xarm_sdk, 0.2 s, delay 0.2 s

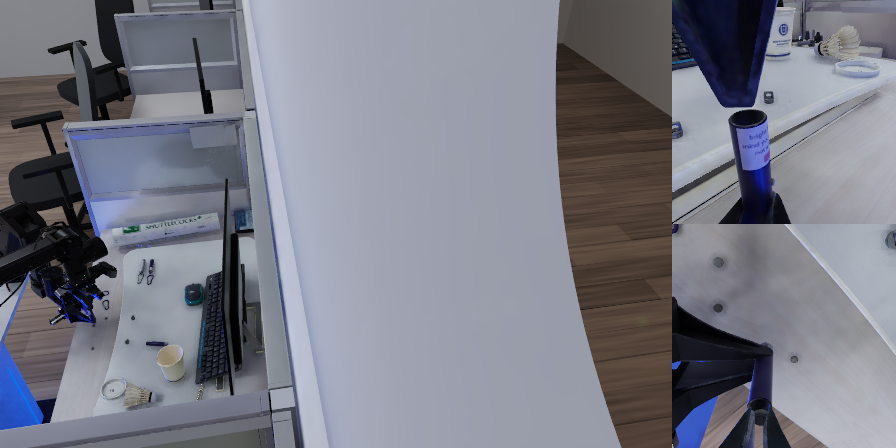R 334 -21 136, -2 -1 -100, 72 -69 -1, 7. L 327 -16 71, 71 -70 -6, -70 -71 1, 12. Camera 874 -1278 1305, 13 79 -60, 99 -16 0
right.set_servo_cartesian([334.4, -21.3, 135.5, -179.6, 1.1, 46.2])
right.set_gripper_position(69)
left.set_servo_cartesian([327.3, -15.6, 70.7, 175.0, -86.5, -39.8])
left.set_gripper_position(112)

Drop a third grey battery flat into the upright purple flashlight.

right.set_servo_cartesian([333.9, -21.7, 133.5, -179.6, 1.4, 46.2])
right.set_gripper_position(207)
left.set_servo_cartesian([327.3, -15.6, 71.0, 175.0, -86.5, -39.8])
left.set_gripper_position(0)
